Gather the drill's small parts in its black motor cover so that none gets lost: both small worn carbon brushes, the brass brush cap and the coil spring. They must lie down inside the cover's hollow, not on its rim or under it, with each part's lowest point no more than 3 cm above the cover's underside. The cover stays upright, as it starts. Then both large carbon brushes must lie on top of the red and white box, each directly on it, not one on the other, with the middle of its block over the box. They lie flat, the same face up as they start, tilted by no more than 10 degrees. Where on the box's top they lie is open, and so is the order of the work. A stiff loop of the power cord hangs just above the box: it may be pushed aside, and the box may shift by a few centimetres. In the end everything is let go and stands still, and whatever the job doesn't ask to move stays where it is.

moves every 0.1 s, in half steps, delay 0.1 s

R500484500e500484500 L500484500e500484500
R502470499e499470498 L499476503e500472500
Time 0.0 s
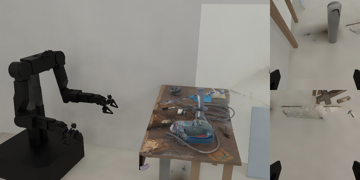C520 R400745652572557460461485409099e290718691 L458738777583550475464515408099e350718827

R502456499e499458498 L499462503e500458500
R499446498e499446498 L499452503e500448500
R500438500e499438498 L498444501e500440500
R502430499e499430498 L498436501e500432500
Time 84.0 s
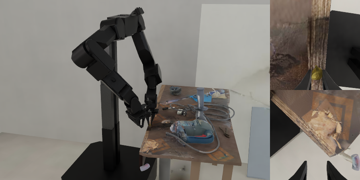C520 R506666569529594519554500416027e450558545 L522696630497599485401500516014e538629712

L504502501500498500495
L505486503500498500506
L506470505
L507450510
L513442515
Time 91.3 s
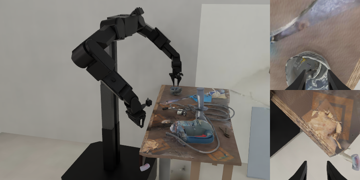C520 R506666569529594519554500416027e450558545 L579675751502600495400502501030e546577802

L409528384499532504505e501574464
L425532410501526504506e499570465
L441536420497522505500
L468540451498514501500
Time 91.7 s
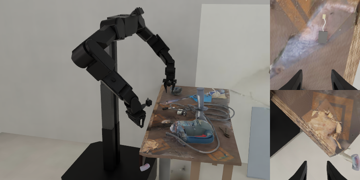C520 R506666569529594519554500416027e450558545 L565682732500600498402500520039e547589795

L476552470501508502500
L481552493
L486548502
L490536507
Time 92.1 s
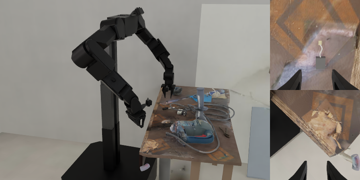C520 R506666569529594519554500416027e450558545 L562690726500600497404501526040e548596789

L492530507
L489520504
L489512504
L489508504
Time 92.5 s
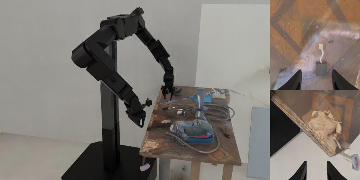C520 R506666569529594519554500416027e450558545 L562693726500600497403501526040e548598787

L490508503
L490508503
L490508503
L492506501
L496504499
hold
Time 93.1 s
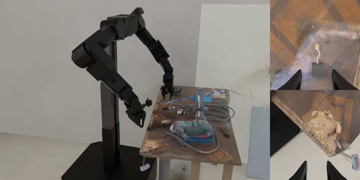C520 R506666569529594519554500416027e450558545 L561694727499600498403500526040e548599787

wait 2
L499506503
L497512503
L497516503
L496518501
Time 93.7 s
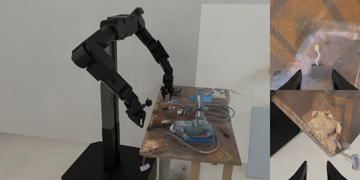C520 R506666569529594519554500416027e450558545 L561695727499600498403500526040e548599787

L500512500500498500495
L501506502500498500495
L501506502500498500492
L501504502500498500492
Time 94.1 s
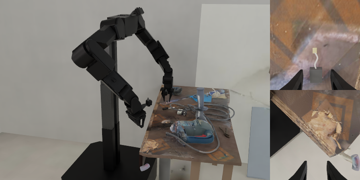C520 R506666569529594519554500416027e451558545 L560696727499600497403500526035e547600787

L501504504500498500492
L501502504500498500492
L501502504500498500492
L501500504500498500492
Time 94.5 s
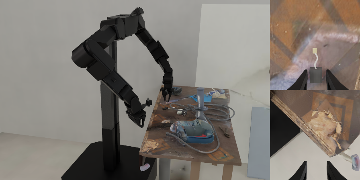C520 R506666569529594519554500416027e451558545 L560696727499600497403500526023e547600787

L499500504500498500492
L501500504500498500492
L501500504500498500493
L503500503502498499494
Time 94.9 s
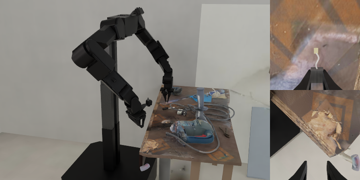C520 R506666569529594519554500416027e451558545 L560696727499600497403500526014e547600787

L503500503502498499495
L503500503500498500495
L503486503500498500506
L501470504
L505450496
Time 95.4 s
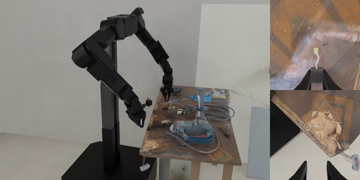C520 R506666569529594519554500416027e451558545 L560696727499600498403499526014e547599787

L511436488
L521444474495510497500
L531454465494520494500
L539462456496532493500
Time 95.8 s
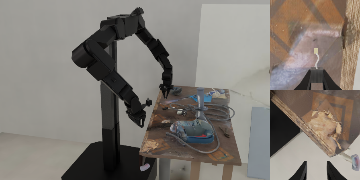C520 R506666569529594519554500416027e451558545 L558689726497600499405497530014e548597788

L536468447496544495500
L534470428495552497500
L537470430495556497500
L542470434497556497500
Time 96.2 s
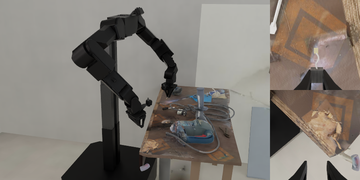C520 R506666569529594519554500416027e451558545 L563683716497600498420499561014e556596781

L542472439499554496500
L541472437499554496500
L536470436499554496500
L539470437499556496500
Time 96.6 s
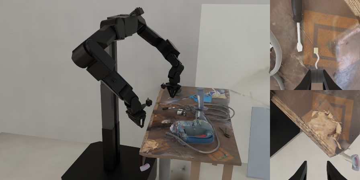C520 R506666569529594519554500416027e451558545 L568679705497600499452499588014e567593767

L535470437497556499500
L532472435499556496500
L533476439501558496500
L527486445499554498500
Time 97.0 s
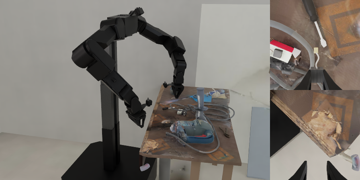C520 R506666569529594519554500416027e451558545 L573676693496600499492501600014e578584751

L530496455501548496500
L526510477503532495500
L522516485503522495500
L518530490503510497500
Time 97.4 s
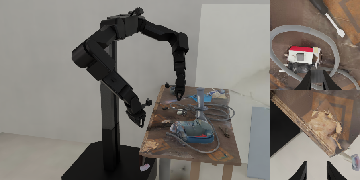C520 R506666569529594519554500416027e451558545 L575677684496600499523502597014e584577736

L519540488
L515540489e489534487
L503540501e487538498
L494532502499494503500
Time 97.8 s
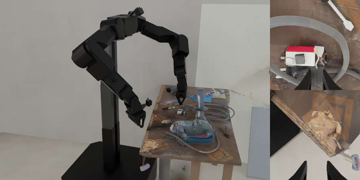C520 R506666569529594519554500416027e451558545 L578685682498600501527499596014e583580730

L508516491
L511504488
L508498491
L506498492
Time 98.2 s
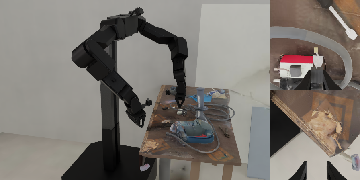C520 R506666569529594519554500416027e451558545 L577689683497600501526499597014e581584730

L506496492
L504496492
L504496492
L503498495
hold
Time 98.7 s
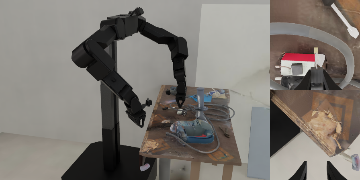C520 R506666569529594519554500416027e451558545 L578688682498600501525500597014e581584730

hold
L503506497
L505510496500502500500
L505514496
L502518499
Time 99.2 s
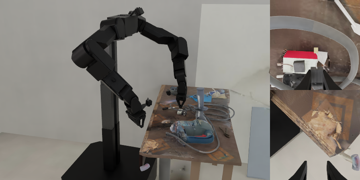C520 R506666569529594519554500416027e451558545 L579689681498600499526501597014e581584729

L503518501503502501500
L503518503
L503514503
L499512503e494516500
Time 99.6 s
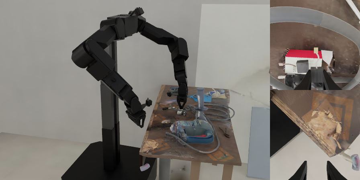C520 R506666569529594519554500416027e451558545 L580690679498600499526502596014e581585727

L494510500e494516500
L490510495
L497502490
L498500488
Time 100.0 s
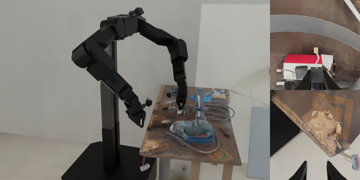C520 R506666569529594519554500416027e451558545 L579692679498600500528500596014e580587727

L498502494
hold
hold
hold
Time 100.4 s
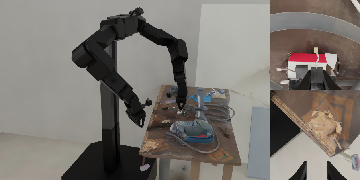C520 R506666569529594519554500416027e451558545 L579692678498600500528500596014e580587726

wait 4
L498502501500500500514
L500502500500500500510
L498502501500500500505
L498502501
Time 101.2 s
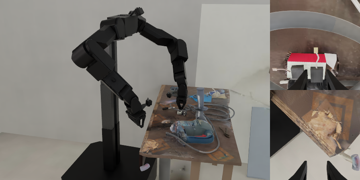C520 R506666569529594519554500416027e451558545 L579692678498600501527500596025e580587726

L499500498
L499500498
L499494498
L500486500
L502480499
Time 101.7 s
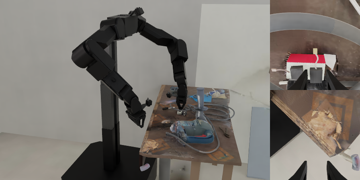C520 R506666569529594519554500416027e451558545 L578692678498600501527499596024e580587726

L501476497
L510462499
L516450503
L516426505
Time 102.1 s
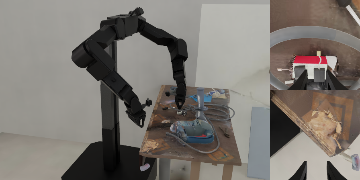C520 R506666569529594519554500416027e451558545 L576688678497600502527499596024e581585727

L510410505
L512410513495500497500
L514422523496498499500
L513448548499490503509
